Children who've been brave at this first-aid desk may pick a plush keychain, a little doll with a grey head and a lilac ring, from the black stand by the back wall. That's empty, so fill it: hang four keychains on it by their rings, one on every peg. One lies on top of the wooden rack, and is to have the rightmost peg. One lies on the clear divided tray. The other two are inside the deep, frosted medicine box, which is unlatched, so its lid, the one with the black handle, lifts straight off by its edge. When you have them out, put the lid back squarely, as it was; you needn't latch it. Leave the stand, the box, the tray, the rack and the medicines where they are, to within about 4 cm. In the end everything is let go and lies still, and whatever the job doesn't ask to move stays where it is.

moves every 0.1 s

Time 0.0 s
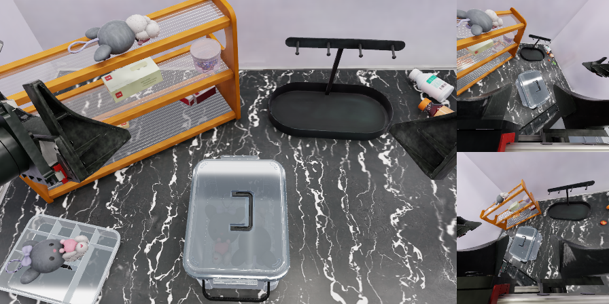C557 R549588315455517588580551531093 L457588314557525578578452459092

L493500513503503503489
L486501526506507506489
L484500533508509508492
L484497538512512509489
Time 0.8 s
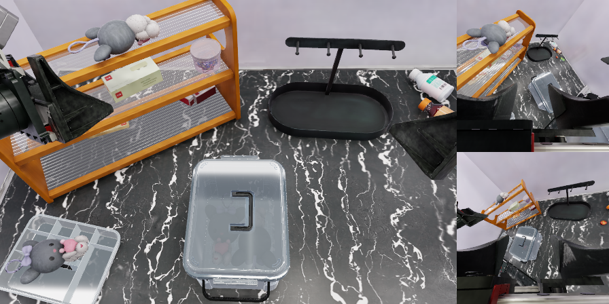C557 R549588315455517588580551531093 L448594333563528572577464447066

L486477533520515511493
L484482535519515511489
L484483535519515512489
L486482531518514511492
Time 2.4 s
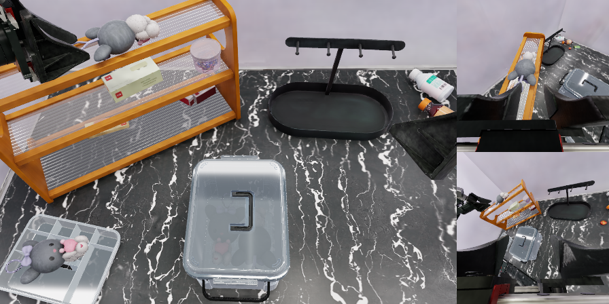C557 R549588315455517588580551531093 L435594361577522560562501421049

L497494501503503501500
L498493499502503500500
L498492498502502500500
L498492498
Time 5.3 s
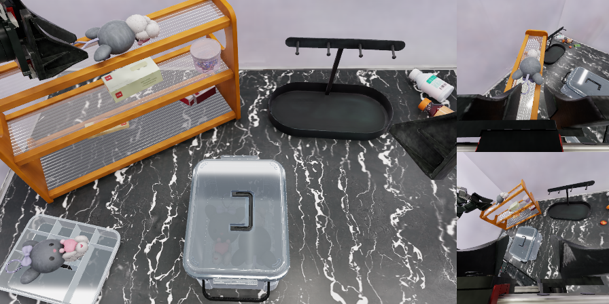C557 R549588315455517588580551531093 L433596365578523558560500420049

L495502512504500501500
L495502511504500501500
L496504509504500501500
L497504508503500501500
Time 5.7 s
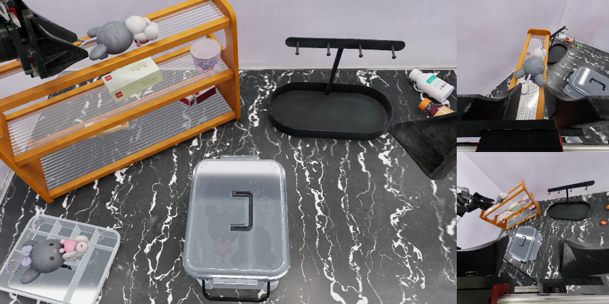C557 R549588315455517588580551531093 L432598368578522559560501420049

L498506507
L498509507
L498511507
L499510505
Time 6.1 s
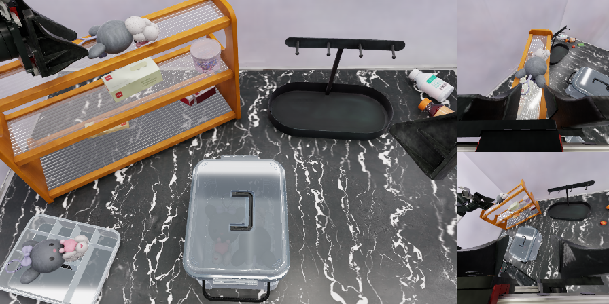C557 R549588315455517588580551531093 L431598369578521559560503420049

L499510504
L499510502
L500510502
L500511502
L500511502
L500511502
L500511501
L500511501
L500511501
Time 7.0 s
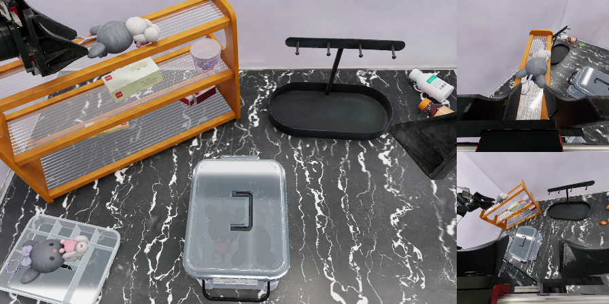C557 R549588315455517588580551531093 L431598370578521559560504420049

L500511501
L500511501
L500509501
L500505501
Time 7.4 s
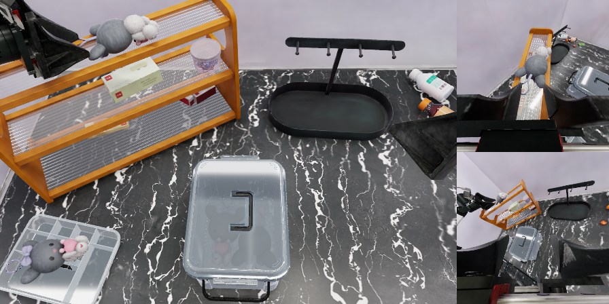C557 R549588315455517588580551531093 L431599370578521559560503420049

L500505501
L500505501
L500505501
L500505501
L500505501
L500505501
L500503501
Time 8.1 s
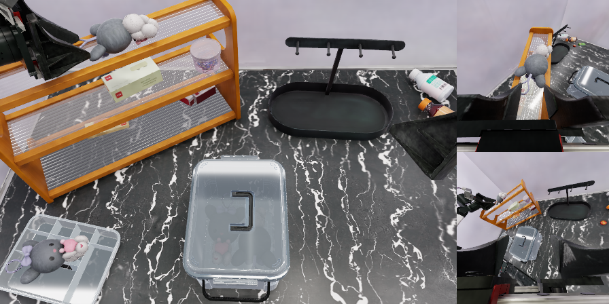C557 R549588315455517588580551531093 L431600370578521559560503420049

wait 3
L500496500
L500492500
L500487500
L500482500
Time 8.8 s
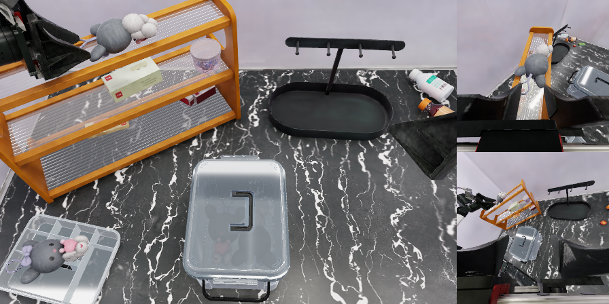C557 R549588315455517588580551531093 L431600370578521559560503420049

L499482502501502500507
L499484502500505500507
L499490504500507500518
L498494503499509500513
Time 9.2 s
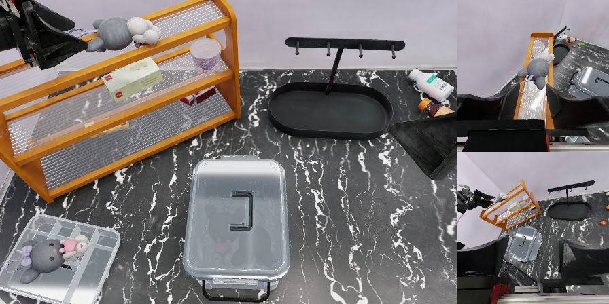C557 R549588315455517588580551531093 L430597373580521557557505418062

L499498500498509499519
L499497499498509499511
L501500495498507499508
L503502493499505499500
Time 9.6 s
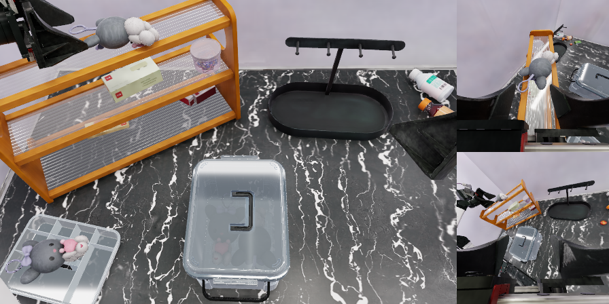C557 R549588315455517588580551531093 L429598376583521551552504414077

L504503490499503499500
L504503491
L503502492
L503498493
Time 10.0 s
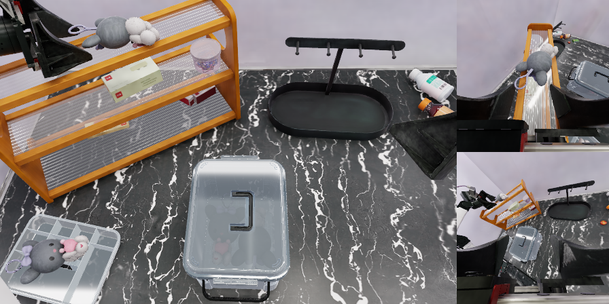C557 R549588315455517588580551531093 L429603375584523549551500414077

L503491493504501500500
L503488492504501500500
L503488492
L502489493
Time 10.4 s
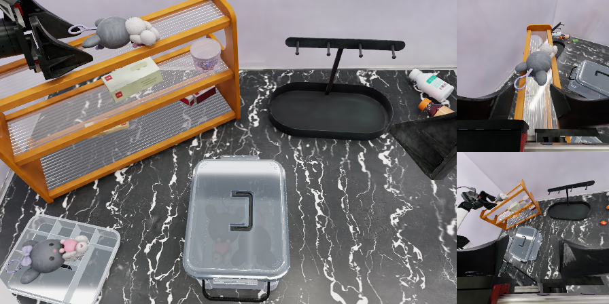C557 R549588315455517588580551531093 L429604376585521549549502413077

L502489493
L502489492
L502489492
L502489492
L502489492
L502489492
L502489493
L502489494
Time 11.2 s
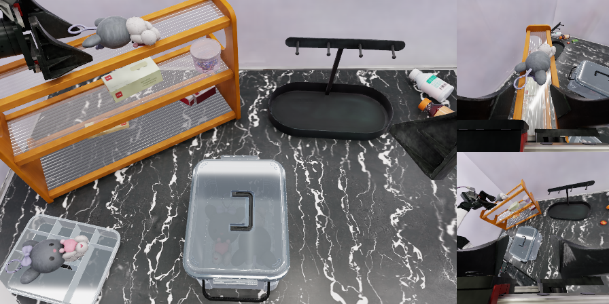C557 R549588315455517588580551531093 L430603375585521549549503413077

L501491495
L501494497
L501496497
L501497497
L500496497
L501496497
L500496498
L500496498
L501496498
L501496497
L500496498
L500496498
L500496498
L501496498
L499495499
L498494501
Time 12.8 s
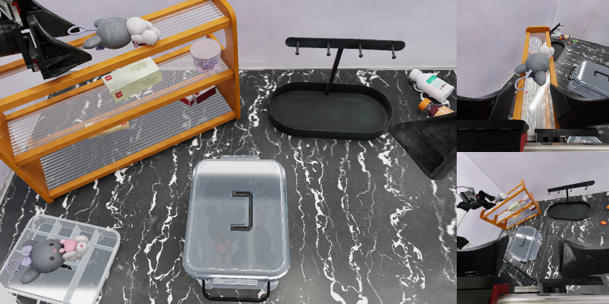C557 R549588315455517588580551531093 L430602374585521549549503413077

L497493503
L496492505
L496494506
L496500506
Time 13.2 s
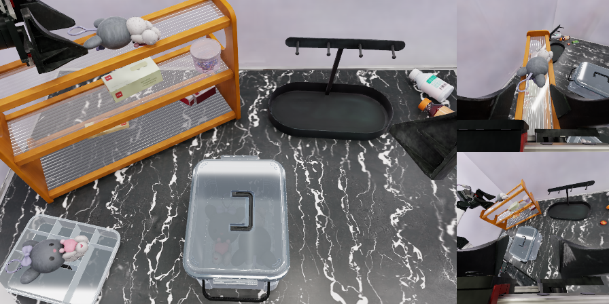C557 R549588315455517588580551531093 L430598374585520550550505413077

L497507506
L497508507497500499500
L497507507
L497507507
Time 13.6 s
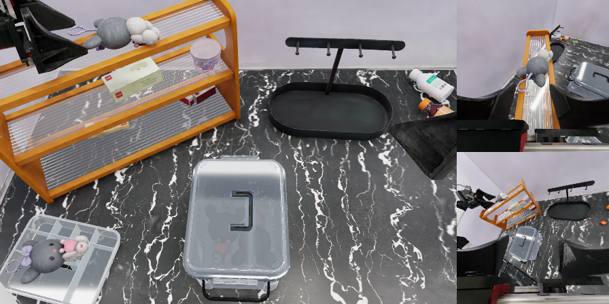C557 R549588315455517588580551531093 L429598374585520549550504413077

L497506506
L497506506
L497506506
L497505506
L497506506
L497506506
L497505506
L497505506
L497506506
L497505506
L497505507
L497505507
L497505506
L497506506
L497506506
L497506506
L497506506
L497506506
L497506506
L497506506
L497506506
L497506506
L497506506
L497506506
L497505506
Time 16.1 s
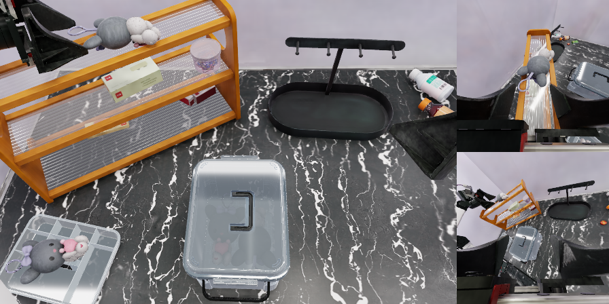C557 R549588315455517588580551531093 L429599375585520549550503413077

L498504504
L499501502
hold
hold
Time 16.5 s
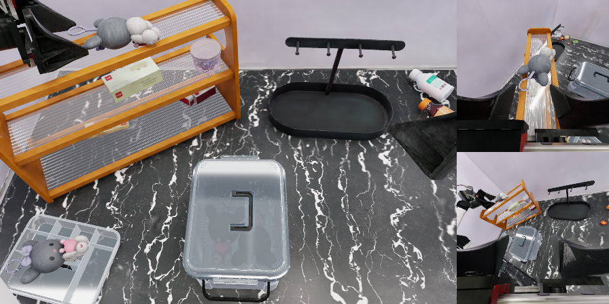C557 R549588315455517588580551531093 L429600375585521549550503413077

L502500502500500500515
L503500503500500500515
L506501504500500500511
L508501505
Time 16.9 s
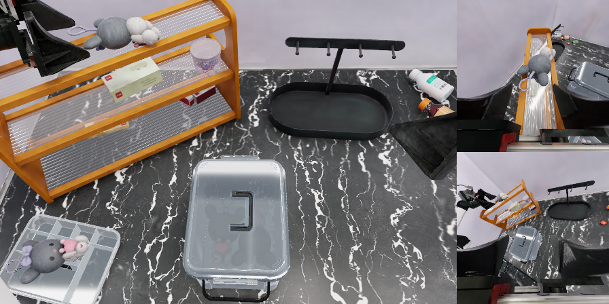C557 R549588315455517588580551531093 L429600375585521549550503413091

L510502506
L511504507
L512505507
L515507506
